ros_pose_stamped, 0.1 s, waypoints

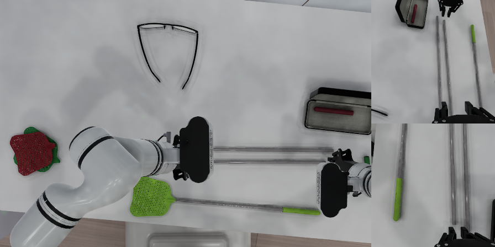R 315 -338 38, -1 1 -100, 100 -1 -1, 17. L 344 1 130, -14 -34 -93, -99 0 15, 39. Camera 454 -5 860, -5 2 -100, 1 -100 -2
right_pose: {position: {x: 0.3151, y: -0.3375, z: 0.0378}, orientation: {x: -0.711, y: -0.703, z: 0.001, w: 0.005}}
right_gripper: {position: 0.0169}
left_pose: {position: {x: 0.3437, y: 0.0015, z: 0.1300}, orientation: {x: 0.703, y: -0.686, z: 0.068, w: 0.174}}
left_gripper: {position: 0.0392}

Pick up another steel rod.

right_pose: {position: {x: 0.3156, y: -0.3251, z: 0.0330}, orientation: {x: -0.709, y: -0.705, z: 0.001, w: 0.005}}
right_gripper: {position: 0.0183}
left_pose: {position: {x: 0.3439, y: 0.0007, z: 0.1293}, orientation: {x: 0.702, y: -0.688, z: 0.070, w: 0.169}}
left_gripper: {position: 0.0402}
